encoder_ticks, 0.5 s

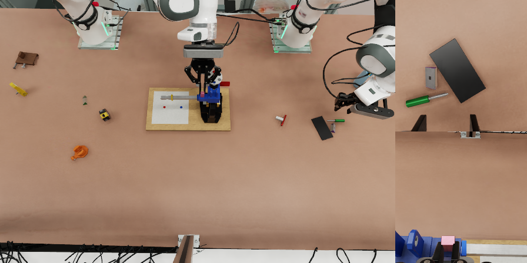R joints 42 24 22 -106 -64 131 102, 437 40 233, 65 1 -76, 2 -100 1, 13. L joints 108 -33 -97 -139 -46 132 57, 463 623 133, 0 -1 -100, -25 -97 1, 49. Camera 840 27 936, -32 0 -95, -1 100 0
2521,2321,2297,847,1319,3539,3206,13,3271,1676,948,469,1529,3547,2701,49

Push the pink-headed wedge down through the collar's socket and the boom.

2528,2313,2301,848,1329,3520,3202,28,3416,1760,866,465,1502,3591,3001,31
